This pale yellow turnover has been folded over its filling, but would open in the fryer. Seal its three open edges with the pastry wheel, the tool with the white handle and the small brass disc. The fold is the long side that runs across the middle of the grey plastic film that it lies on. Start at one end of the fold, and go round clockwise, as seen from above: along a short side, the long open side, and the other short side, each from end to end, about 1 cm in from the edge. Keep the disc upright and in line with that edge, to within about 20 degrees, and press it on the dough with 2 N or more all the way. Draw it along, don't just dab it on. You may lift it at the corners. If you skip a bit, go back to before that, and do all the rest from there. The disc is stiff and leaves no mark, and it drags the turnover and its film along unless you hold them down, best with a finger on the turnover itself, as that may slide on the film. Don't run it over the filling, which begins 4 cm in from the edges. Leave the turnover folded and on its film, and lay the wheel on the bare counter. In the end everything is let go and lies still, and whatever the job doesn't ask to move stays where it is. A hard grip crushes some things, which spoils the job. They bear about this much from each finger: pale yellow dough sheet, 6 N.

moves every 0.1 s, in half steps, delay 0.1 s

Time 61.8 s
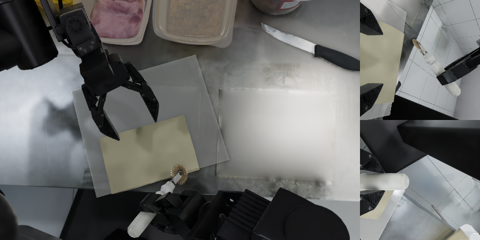C583 R474684225438579499447459574027e570588180 L467692264536560429411499455081e373630271

R530504511500500492490
R532506512501500489490
R532506512501502489490
R532506512500502492490
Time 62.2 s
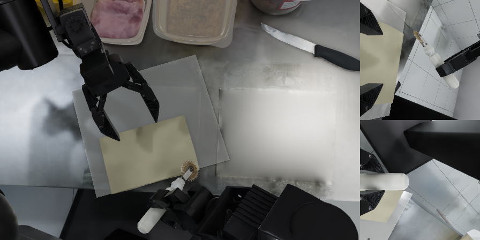C583 R479684227443582500445462574027e570587180 L467692264536560429411499455081e373630271

R532506512499500490490
R534506512501500489490
R528504511502502491490
R530506511500502492490
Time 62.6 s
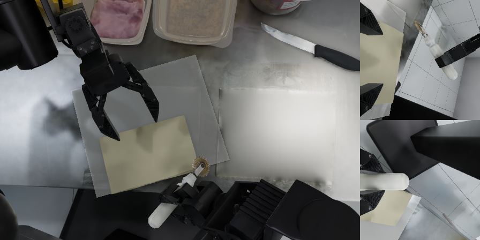C583 R484685230447585500443465574027e571585180 L467692264536560429411499455081e372629271

R530506513500500492490 Le499494511
R533506514500500492490 Le499494511
R533506514502502491490
R533508514501502489490
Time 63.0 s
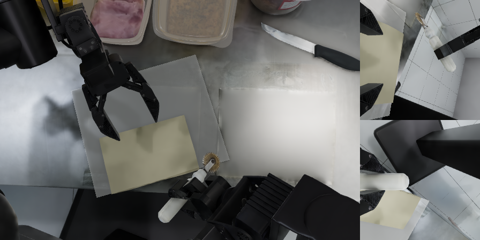C583 R489686232451587501442467574027e571584180 L467692264536560429411499455081e372629272

R533508514499500490490
R531506515500500492490
R526506514500502492490
R526506512500502492490
